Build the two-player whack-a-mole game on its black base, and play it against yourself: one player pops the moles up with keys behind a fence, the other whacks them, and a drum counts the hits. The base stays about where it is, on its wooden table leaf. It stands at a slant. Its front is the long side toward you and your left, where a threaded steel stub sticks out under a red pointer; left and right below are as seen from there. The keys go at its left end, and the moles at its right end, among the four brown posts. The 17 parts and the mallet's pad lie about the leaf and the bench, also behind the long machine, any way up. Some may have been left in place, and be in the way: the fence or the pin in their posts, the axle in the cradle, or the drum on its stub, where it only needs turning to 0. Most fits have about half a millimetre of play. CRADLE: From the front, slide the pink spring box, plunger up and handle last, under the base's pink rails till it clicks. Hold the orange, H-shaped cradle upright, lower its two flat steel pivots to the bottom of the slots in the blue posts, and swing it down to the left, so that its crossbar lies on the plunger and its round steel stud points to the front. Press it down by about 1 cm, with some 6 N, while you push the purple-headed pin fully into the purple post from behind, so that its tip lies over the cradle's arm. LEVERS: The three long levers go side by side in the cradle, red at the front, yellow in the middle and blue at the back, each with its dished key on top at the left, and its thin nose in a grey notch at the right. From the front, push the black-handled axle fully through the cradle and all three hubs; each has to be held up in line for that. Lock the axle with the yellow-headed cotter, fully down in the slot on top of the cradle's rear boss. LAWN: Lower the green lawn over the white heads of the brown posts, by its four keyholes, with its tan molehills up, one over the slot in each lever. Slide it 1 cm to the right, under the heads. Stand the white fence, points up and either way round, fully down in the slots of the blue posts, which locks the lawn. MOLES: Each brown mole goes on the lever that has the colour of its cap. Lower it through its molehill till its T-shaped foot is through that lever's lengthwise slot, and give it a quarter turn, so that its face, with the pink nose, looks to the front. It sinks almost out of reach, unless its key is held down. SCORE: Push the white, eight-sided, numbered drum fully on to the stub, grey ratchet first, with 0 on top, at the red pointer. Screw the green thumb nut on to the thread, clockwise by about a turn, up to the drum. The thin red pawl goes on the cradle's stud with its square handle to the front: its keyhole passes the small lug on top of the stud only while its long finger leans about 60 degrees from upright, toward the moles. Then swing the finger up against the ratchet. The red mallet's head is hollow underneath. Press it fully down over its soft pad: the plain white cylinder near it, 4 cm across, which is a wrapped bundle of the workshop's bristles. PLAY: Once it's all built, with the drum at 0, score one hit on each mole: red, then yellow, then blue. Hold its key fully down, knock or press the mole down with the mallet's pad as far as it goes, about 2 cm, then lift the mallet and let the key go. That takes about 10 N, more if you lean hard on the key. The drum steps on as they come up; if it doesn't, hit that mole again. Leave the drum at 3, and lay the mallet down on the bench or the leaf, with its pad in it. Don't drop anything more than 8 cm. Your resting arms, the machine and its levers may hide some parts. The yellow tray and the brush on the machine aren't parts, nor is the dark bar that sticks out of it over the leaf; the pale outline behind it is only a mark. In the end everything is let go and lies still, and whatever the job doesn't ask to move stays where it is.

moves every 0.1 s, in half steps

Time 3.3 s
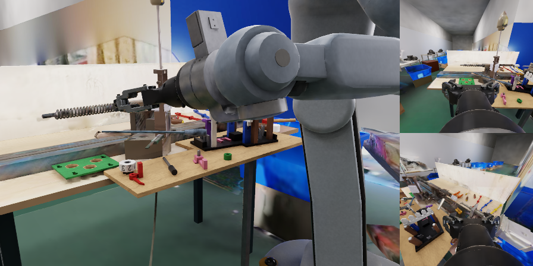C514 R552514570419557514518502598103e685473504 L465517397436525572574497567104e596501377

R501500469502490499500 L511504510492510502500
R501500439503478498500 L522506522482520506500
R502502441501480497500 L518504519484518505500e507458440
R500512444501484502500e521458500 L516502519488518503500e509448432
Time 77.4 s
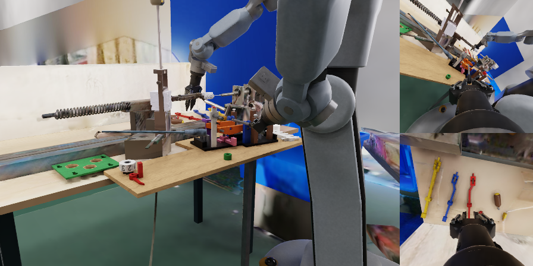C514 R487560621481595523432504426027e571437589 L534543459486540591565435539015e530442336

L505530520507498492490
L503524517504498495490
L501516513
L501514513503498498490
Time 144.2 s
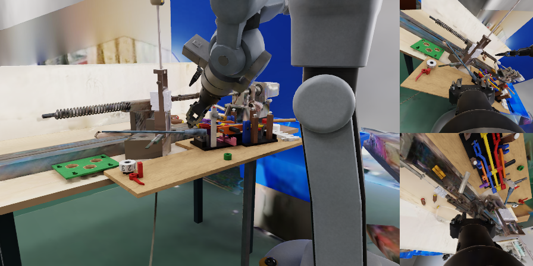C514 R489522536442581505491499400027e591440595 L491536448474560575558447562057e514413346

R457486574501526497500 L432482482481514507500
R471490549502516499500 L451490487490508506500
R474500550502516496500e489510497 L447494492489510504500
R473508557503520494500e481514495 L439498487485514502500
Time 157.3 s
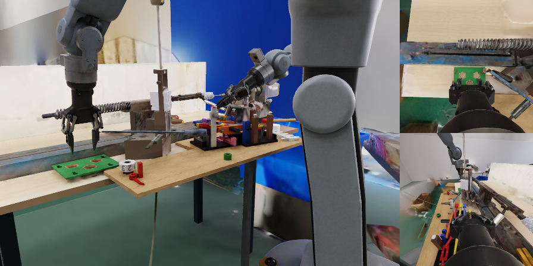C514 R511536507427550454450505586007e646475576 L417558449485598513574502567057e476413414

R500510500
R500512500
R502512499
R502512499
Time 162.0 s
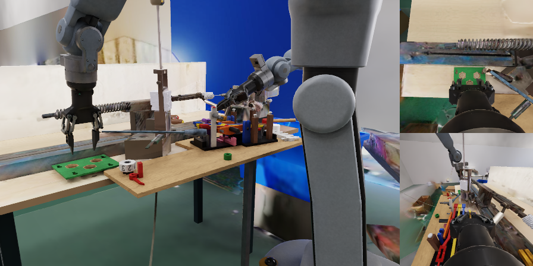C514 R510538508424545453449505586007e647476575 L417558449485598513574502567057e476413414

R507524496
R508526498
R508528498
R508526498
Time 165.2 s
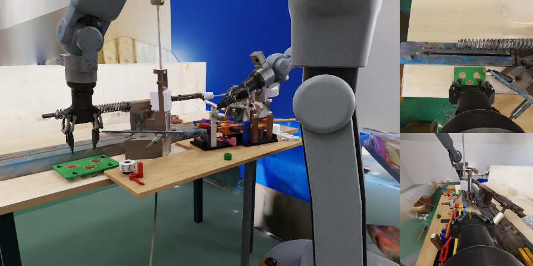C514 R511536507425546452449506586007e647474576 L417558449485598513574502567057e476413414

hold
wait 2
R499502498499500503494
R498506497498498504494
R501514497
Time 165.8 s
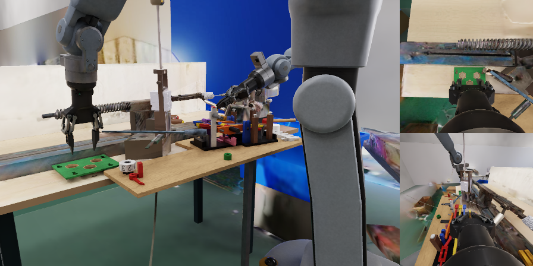C514 R511536507425545452448506585007e647474575 L417558449485598513574502567057e476413414

R503516498
R502514496
R502516496
R501518497
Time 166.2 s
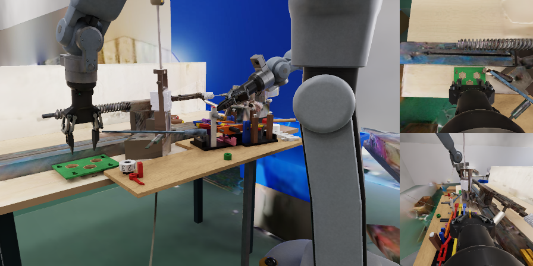C514 R511538507425544451448506585007e647475575 L417558449485598513574502567057e476413414

R501520497
R502516499
R500514500
R500518500
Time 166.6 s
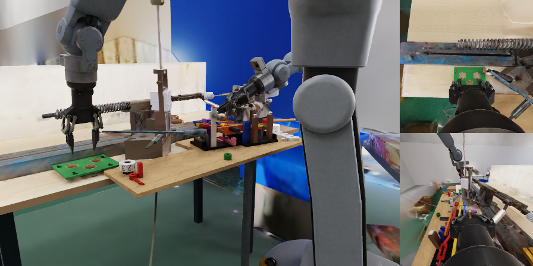C514 R511541507425544451448506585007e646476574 L417558449485598513574502567057e476413414

R500516500
R500510500
R500506500
R502504499
R502504499
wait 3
R500502500500500500516
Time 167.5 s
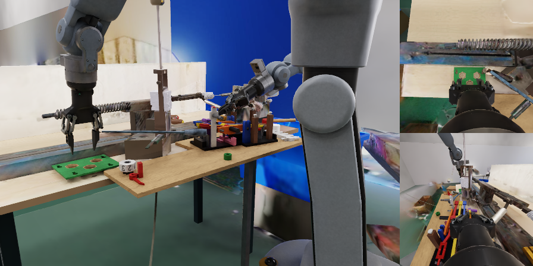C514 R511542507425544451448506585008e646477574 L417558449485598513574502567057e476413414

R500502500500500500516
R499502498500500500513
hold
hold
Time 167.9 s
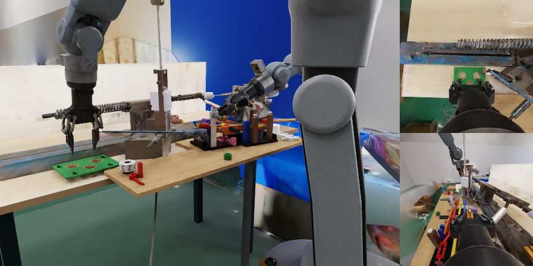C514 R511543507425545451448506585022e646477574 L417558449485598513574502567057e476414414

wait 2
L496522509500498500500
L493538516
L494544517
L493522511
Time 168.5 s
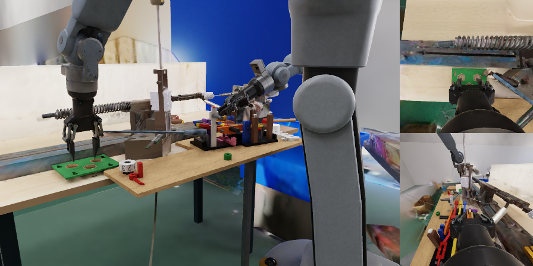C514 R511543507425544451448506585022e646477574 L416564452486598513573502568057e475419417

R510494506 L494512506e499510522
R518490511 L498510504e499506522
R520490511 L499512498
R515488510 L500510496
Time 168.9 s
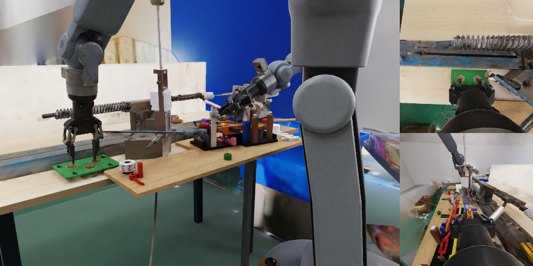C514 R514542508425545451448506585022e648474575 L415566453485598513573502568057e475420420

R513490506 L499508498
R511492507 L500508500
R511492507 L501508502
R512492509 L499508503e501504518
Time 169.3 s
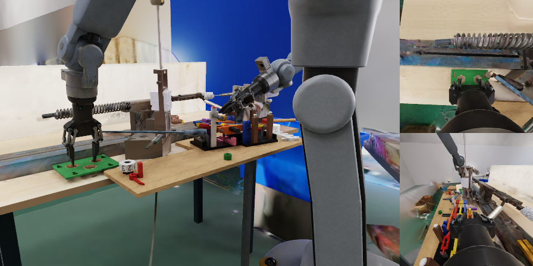C514 R516540509425544451448506585022e649471576 L415568453485598513573502568057e475422421

R508492507 L499506503e501502518
R505496504 L501504497497500499460
R501496502 L500502496497500499460
L501502497500500500460
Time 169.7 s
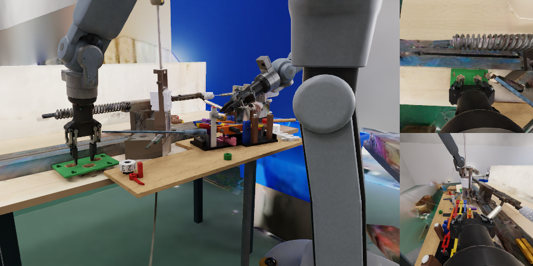C514 R517540510425544451448506585022e650470577 L415568453485598513573502568041e475422423

L501502497500500500460
L501502495500500500460
L502502496500500500460
L502502496
L501500495
L501500495
L501502495
L501502495
L501502495
L501500495
L501500495
L502502496
L501502495
L501502495
L500500496
L500500496
R501472495505500509500 L501494495
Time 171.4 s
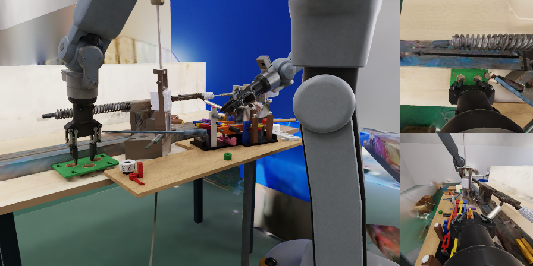C514 R517539510424544452448505585022e650469577 L415568453485598513573502568041e475421423

R505442488509498516500 L501486495
R506448483507496512500 L501486495
R503446485507498517500 L492482479
R502436483511500523500 L485478462
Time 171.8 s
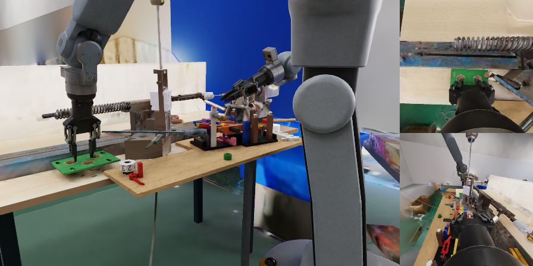C514 R518528508420538454448493585022e652464578 L414565451486598513574502568041e476419421

R503444482509500520500 L482478462
R499448482509502523500e516502488 L491468457510496497490
R494448485513504530500e518514480 L503456445519494493490e506468439
R492454482514504531500 L508444438523488496490e512456414
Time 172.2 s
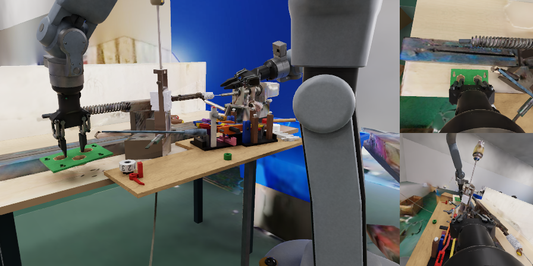C514 R517518505413526459453474584022e655464577 L413557442487597521571494570041e477414412

R492464486513504530500 L521440460527488498490
R496480489507502519500 L520456483522492499490
R497488490507502519500 L528458488525492499490
R495482491512502528500 L537448492531490501490
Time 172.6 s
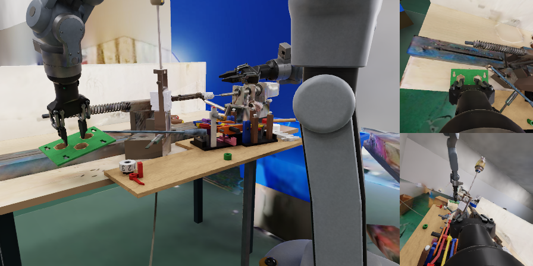C514 R516512503408512462460459582022e656469573 L416547437485591538567481572041e481407396

R498482489512500532500 L544444488535488500490
R499482491512500532500 L551446500536490502490
R503472489511500531500 L554450505536490502490e553496393
R505460485509498532500 L557452511538490501490e557506395
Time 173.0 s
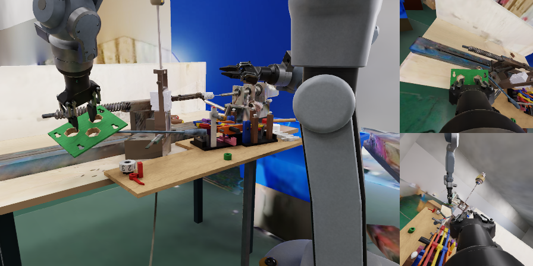C514 R517506501408492461472444578022e657475568 L425536436479579558562465570041e490404375

R506458487504498523500e507520477 L558454517539492503490
R502466492502500515500e510514481 L558452517537494504490
R501478495501500509500 L564458518536494502490
R500492496 L565458520538496501490
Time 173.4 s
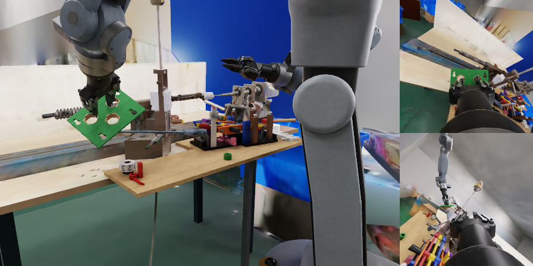C514 R517501499409484461477440577022e658477565 L435528438474563573560451563041e500407360

L544474516523498500490
L540478514521498500490e536526458
L551464524530498503490e545536450
L549478516523498500490
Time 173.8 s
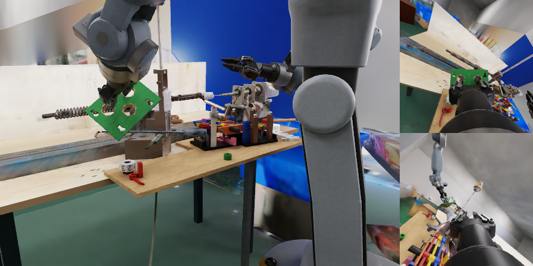C514 R517500499410484461477440577022e658478565 L446522441472546584560439553041e509414349

L550474517522500499490
L553462523529500502490
L555474519525500499490
L554472522522500499490
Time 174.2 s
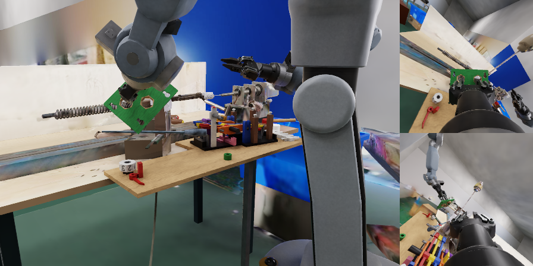C514 R517500499410484461478440577022e658478565 L456517444472531591560432542041e513418345

L555460526525502499490
L561466525526502497490
L555462523526502497490
L557458527526502497490
